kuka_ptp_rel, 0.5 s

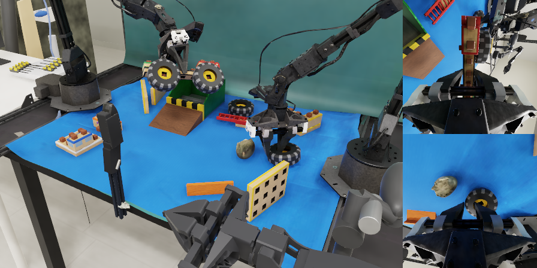R joints 2 -8 52 1 44 50, -7 -237 35, -1 3 -100, 66 -75 -3, 24. L joints 21 -6 32 -57 44 -4, 24 60 190, -39 -66 -65, -32 -56 76, 31. Camera -777 -448 546, 75 42 -51, 49 -87 0

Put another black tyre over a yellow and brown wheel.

R: PTP_REL {A1 0.16, A2 0.13, A3 -0.38, A4 -0.42, A5 0.40, A6 0.37}
R: GRIP(47.0)
L: GRIP(0.0)
